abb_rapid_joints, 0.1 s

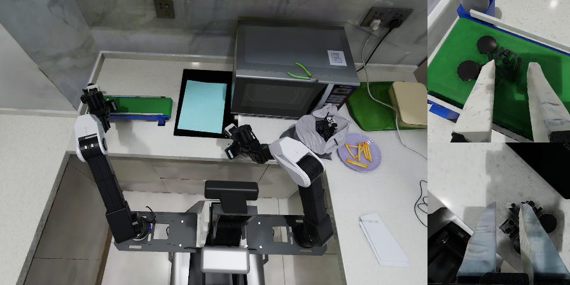R joints 40 125 -58 -17 0 0, 360 -24 51, 50 41 -76, 64 -77 0, 23. L joints 22 140 -81 -26 -2 -1, 532 557 101, 80 31 -51, 36 -93 0, 28. Camera -105 49 970, 46 0 -89, 3 -100 2
T_ROB_R: MoveAbsJ [39.7,125.5,-58.4,-16.8,0.2,0.3], vmax, fine, tool0;
T_ROB_R: g_MoveTo 23.0;
T_ROB_L: MoveAbsJ [22.2,140.2,-80.6,-25.6,-2.3,-1.4], vmax, fine, tool0;
T_ROB_L: g_MoveTo 27.8;

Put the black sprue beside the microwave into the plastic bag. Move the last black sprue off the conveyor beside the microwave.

T_ROB_R: MoveAbsJ [39.9,127.3,-60.4,-16.1,-0.3,0.5], vmax, fine, tool0;
T_ROB_R: g_MoveTo 24.0;
T_ROB_L: MoveAbsJ [22.1,141.6,-82.3,-25.5,-2.4,-1.5], vmax, fine, tool0;
T_ROB_L: g_MoveTo 27.0;
